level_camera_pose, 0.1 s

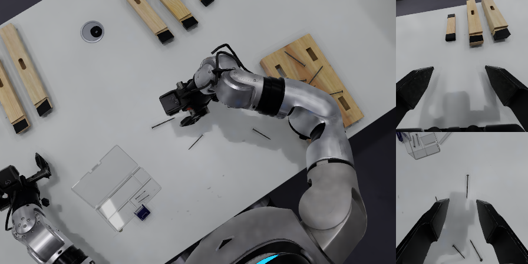R -42 711 167, -45 86 -23, -42 2 91, 44. L -392 741 55, -48 53 70, 85 10 51, 85. Camera 773, 0 98 18, 100 0 0
R490678292455586477458502591044 L402685264452553570585510551085

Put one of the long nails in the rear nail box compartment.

R488680291456587477458502591044
